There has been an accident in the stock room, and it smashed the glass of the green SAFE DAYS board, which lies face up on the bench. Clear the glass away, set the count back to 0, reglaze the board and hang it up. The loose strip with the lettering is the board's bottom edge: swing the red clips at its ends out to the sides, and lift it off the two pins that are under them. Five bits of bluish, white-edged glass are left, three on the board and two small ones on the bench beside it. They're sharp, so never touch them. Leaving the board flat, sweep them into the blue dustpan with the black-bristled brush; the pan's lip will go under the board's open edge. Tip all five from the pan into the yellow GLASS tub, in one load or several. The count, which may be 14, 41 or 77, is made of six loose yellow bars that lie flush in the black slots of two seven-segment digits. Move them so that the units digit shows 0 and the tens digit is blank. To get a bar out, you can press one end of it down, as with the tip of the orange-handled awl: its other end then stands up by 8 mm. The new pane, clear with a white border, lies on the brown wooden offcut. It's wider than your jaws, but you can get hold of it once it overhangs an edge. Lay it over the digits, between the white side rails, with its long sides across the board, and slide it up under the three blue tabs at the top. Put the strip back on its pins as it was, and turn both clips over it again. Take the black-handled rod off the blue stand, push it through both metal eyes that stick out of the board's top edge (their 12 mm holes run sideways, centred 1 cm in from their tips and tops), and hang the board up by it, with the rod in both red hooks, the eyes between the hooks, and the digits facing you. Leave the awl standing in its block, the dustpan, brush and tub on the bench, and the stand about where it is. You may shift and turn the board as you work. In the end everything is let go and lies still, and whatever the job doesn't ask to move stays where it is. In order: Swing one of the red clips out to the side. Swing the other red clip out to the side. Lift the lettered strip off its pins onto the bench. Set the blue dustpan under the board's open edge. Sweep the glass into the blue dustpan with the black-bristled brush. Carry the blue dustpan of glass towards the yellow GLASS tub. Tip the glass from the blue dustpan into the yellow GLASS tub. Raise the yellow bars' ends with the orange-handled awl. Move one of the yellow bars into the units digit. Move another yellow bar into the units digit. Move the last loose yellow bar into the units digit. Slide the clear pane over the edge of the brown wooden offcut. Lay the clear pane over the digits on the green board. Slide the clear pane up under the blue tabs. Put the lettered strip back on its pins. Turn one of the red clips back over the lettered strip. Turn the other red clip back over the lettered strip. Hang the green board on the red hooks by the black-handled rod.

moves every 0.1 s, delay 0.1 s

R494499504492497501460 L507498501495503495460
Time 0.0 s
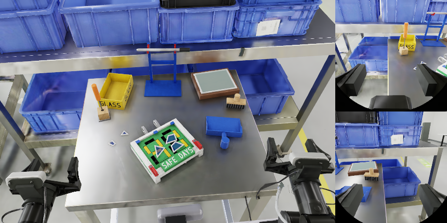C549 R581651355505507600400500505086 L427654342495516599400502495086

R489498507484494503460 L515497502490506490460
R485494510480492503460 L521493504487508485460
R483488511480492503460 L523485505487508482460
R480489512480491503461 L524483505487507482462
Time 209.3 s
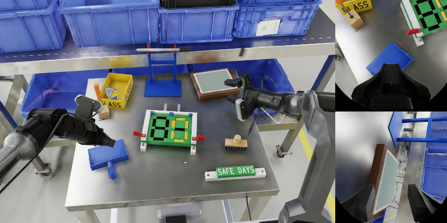C549 R552671426436537568525593473044 L452662365521586546409500542000

R511471530500509501462
R514476533499516504479
R518481534498521507500
R520482535497522509500
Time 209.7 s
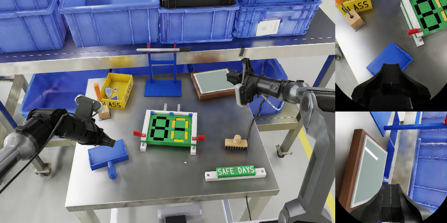C549 R553663436441535573521593471000 L452662365521586546409500542000

R520483532496522510500
R520484530496522510500
R519485527496521511500
R518484525496521511500
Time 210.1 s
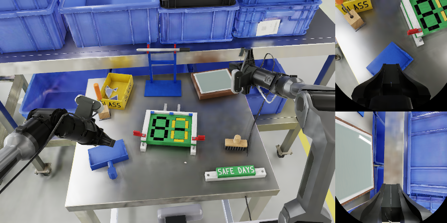C549 R557659446455534583503593464000 L452662365521586546409500542000

R517484521496520512500
R516484519496519512500
R514485517496518513500
R512485515496517513500
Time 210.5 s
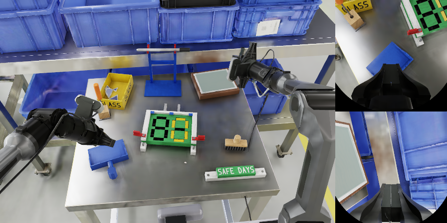C549 R560657453468534589481589459000 L452662365521586546409500542000

R511486513496517514500
R509486511495516514500
R507487509495515514500
R505487507495515514500
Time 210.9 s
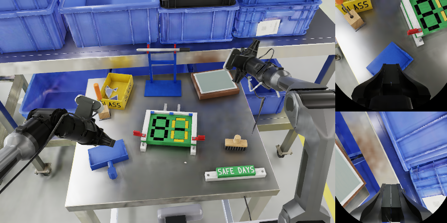C549 R562657457480536591459581458000 L452662365521586546409500542000

R503487505495514514500
R502488504495513514500
R500488503495512514500
R498489502494512514500
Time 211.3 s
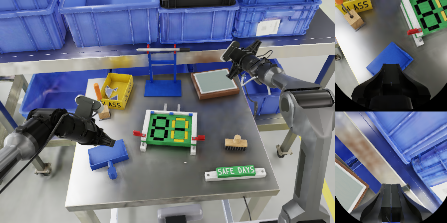C549 R562658459488542590438568460000 L452662365521586546409500542000

R495490500494512514500
R494491499494511515500
R491491497493510515500
R490491496493509515500
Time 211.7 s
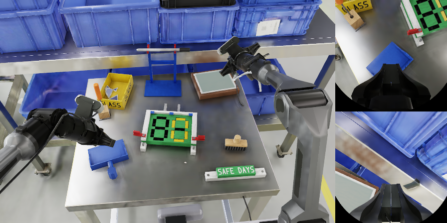C549 R560660459493550587421550465000 L452662365521586546409500542000

R487492495493509514500
R485492494493508514500
R483492492492508514500
R481492491491507514500
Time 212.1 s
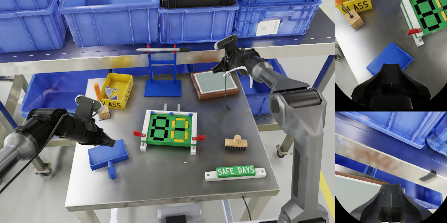C549 R554663457492559581408528471000 L452662365521586546409500542000

R479493489491507515500
R477493488490507515500
R486488501495504508500
R495484514
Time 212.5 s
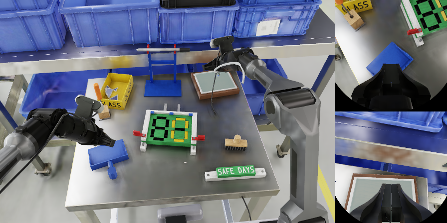C549 R545666453487568572403505478000 L452662365521586546409500542000

R500481522503500498500
R504481522503500498500
R505481518503500497500
R506480515503500497500
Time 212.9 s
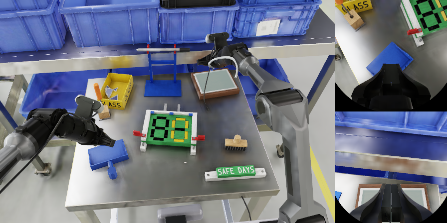C549 R541667461485569571402499480000 L452662365521586546409500542000

R508478510504500496500
R508480507504500496500
R508481505503500496500
R507483505503500497500
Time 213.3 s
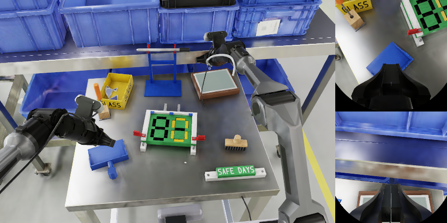C549 R540668463484569571402498480000 L452662365521586546409500542000

R507483504503500497500
R506483504503500498500
R507480503504500497500
R508478502504500497500
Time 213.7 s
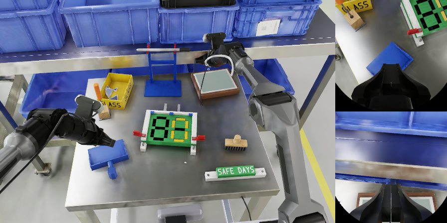C549 R539671464484570570402496480000 L452662365521586546409500542000

R509475502505500496500
R509474502505499496500
R509474502505499496500
R509474502505499496500
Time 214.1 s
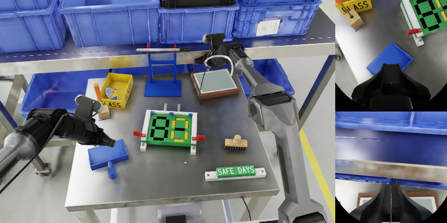C549 R539671464483570570402496481000 L452662365521586546409500542000

R509477501504500496500
R507481500503500497500
R505487500502500498500
R503494500
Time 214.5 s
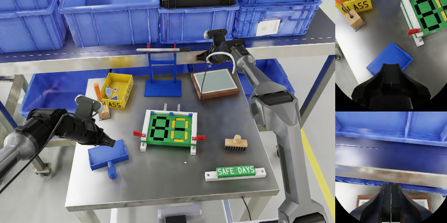C549 R540666465484568572402499480000 L452662365521586546409500542000

hold
hold
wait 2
R499512501
R498521501498500499500
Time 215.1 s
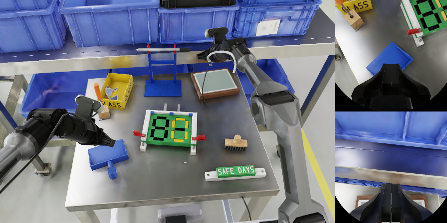C549 R541665465485568572402499480000 L452662365521586546409500542000

R498526502
R497522502
R496523501498500500500
R496522501
